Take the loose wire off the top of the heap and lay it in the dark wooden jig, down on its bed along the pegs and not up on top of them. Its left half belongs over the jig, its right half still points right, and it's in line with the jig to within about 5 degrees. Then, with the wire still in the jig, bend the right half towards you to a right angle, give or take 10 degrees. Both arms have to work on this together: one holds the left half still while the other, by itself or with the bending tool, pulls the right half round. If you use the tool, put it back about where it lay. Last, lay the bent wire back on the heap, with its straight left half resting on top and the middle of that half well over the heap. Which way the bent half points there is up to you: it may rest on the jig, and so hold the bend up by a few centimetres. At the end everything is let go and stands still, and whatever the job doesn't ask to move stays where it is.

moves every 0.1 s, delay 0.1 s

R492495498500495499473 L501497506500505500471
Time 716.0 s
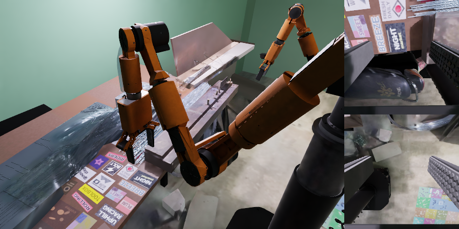C534 R612623513480597513561502579072e674603493 L476617365502600500559499581074e513590331

R481490494500490499473 L505495511500510499472
R470483492501484499480 L506491519500515499480
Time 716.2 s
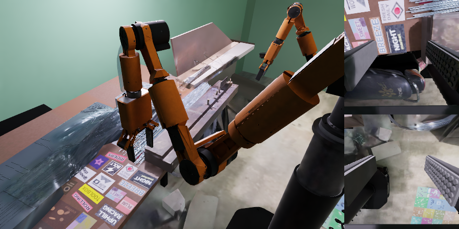C534 R611622513481597513558501582056e671602494 L476616367501600501562499578056e512589331

R461478491501479498500 L506488525500520500500
R453476489501476497500 L507487533500524500500
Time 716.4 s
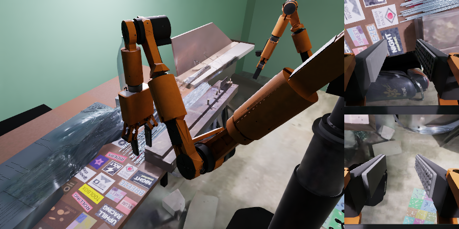C534 R604618512481598511546499589042e664599498 L476613371501600500571499570042e510587333

R447476487501475497500 L509488540500526500500
R448483487501473497500 L508493535500526500500
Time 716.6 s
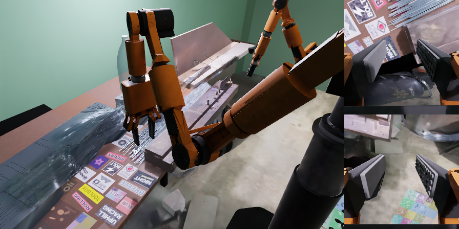C534 R594613510483598508529497596043e654594501 L477610379500600500583500556044e508584337

R451489488501472497500e464474511 L507498528500526499500
R450494488501471497500e465474508 L507500527499526499500
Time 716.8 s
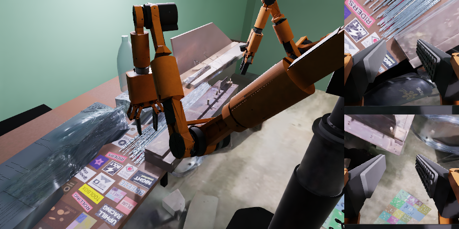C534 R584611508485599505508496600043e645588504 L479609386500600501593499538044e506580340

R448497487501469496500 L507501528499526500500
R445499485501469496500 L507502530500527500500e490485507
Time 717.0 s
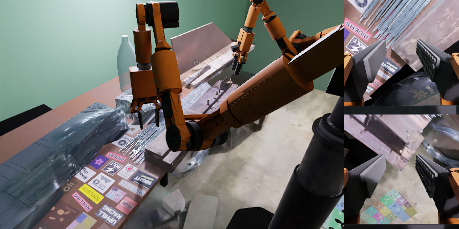C534 R574610506488599503485496599043e637582505 L480609393500600500598500519044e504577342

R443499485501468496500 L507503532500527500500e491484509
R443499485501469496500 L508504531500526500500
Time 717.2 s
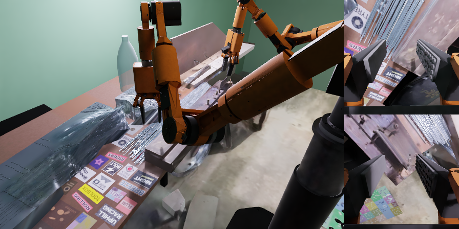C534 R562611503492600501461496592043e629576505 L481609400500600501600500498044e502574343

R444500485501469496500e454468479 L508503532500526499500
R447499485501471497500e454471467 L507503530500524499500
